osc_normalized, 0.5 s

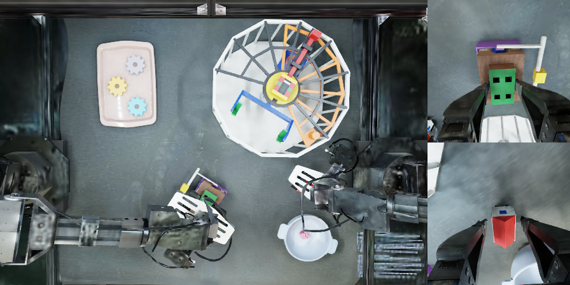R -22 -249 37, 0 -3 -100, -52 -85 2, 43. L -62 14 81, 2 0 -100, 54 84 1, 34. Camera 113 0 897, -3 -1 -100, 0 -100 1

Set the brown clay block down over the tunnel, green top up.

[0.000, 0.000, 0.000, 0.000, 0.000, 0.000, -0.40, 0.000, -0.004, -0.073, 0.022, -0.009, -0.001, 0.26]
